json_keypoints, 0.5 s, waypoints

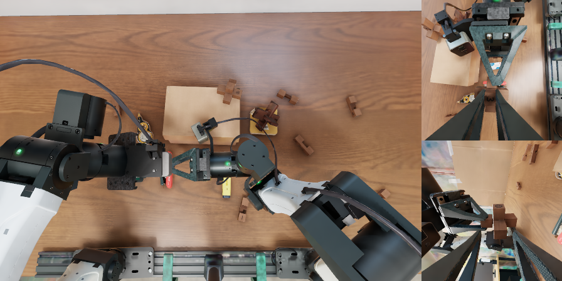R 223 97 163, -3 100 -3, 9 -2 -100, 52. L 229 129 189, 11 -50 -86, -99 -2 -11, 18. Camera 145 4 705, 25 1 -97, 0 -100 -1
{"right": {"points": [227.0, -23.1, 165.9, 220.0, 97.6, 198.7, 226.7, 96.0, 127.0]}, "left": {"points": [216.2, 188.6, 292.3, 210.7, 128.1, 187.2, 247.9, 129.0, 191.4]}}

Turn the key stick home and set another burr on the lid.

{"right": {"points": [229.3, -63.0, 164.7, 224.7, 58.0, 196.8, 230.7, 55.7, 124.8]}, "left": {"points": [216.6, 186.8, 293.3, 218.8, 124.0, 190.6, 238.7, 124.4, 192.8]}}
